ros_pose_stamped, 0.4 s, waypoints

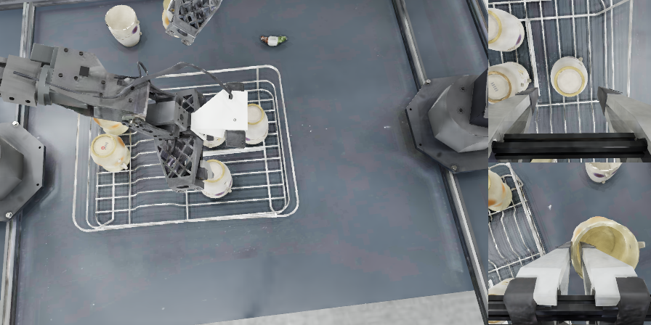R 205 73 172, 18 52 -84, 93 -36 -1, 6. L -58 39 158, -4 -34 -94, -100 9 1, 61. Camera -298 -9 794, 33 -2 -94, -11 -99 -2
right_pose: {position: {x: 0.2053, y: 0.0726, z: 0.1723}, orientation: {x: -0.790, y: -0.542, z: -0.232, w: 0.167}}
right_gripper: {position: 0.0065}
left_pose: {position: {x: -0.0583, y: 0.0386, z: 0.1581}, orientation: {x: 0.664, y: -0.728, z: 0.113, w: 0.129}}
left_gripper: {position: 0.0613}

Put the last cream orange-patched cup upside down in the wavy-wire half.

right_pose: {position: {x: 0.1354, y: 0.0211, z: 0.2481}, orientation: {x: -0.689, y: -0.518, z: -0.396, w: 0.315}}
right_gripper: {position: 0.0000}
left_pose: {position: {x: -0.0471, y: 0.0475, z: 0.2157}, orientation: {x: 0.613, y: -0.678, z: 0.269, w: 0.304}}
left_gripper: {position: 0.0622}
